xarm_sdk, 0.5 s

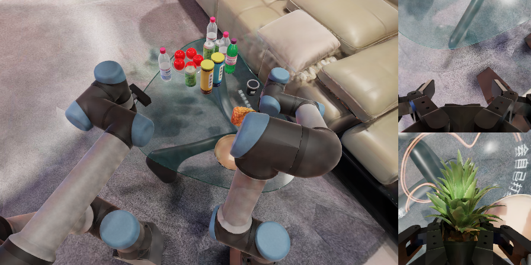R 552 -262 116, -4 6 -100, -98 19 5, 43. L 325 255 319, -1 -1 -100, -65 -76 1, 85. Camera -144 -14 1081, 53 3 -85, 7 -100 1
right.set_servo_cartesian([551.7, -261.6, 116.4, 177.1, 3.1, -100.8])
right.set_gripper_position(432)
left.set_servo_cartesian([325.3, 254.7, 319.1, 179.3, 0.0, -40.7])
left.set_gripper_position(849)

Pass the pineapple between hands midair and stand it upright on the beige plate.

right.set_servo_cartesian([505.7, -246.7, 113.0, 161.9, 5.7, -135.7])
right.set_gripper_position(38)
left.set_servo_cartesian([325.2, 254.7, 319.0, 179.3, 0.0, -40.7])
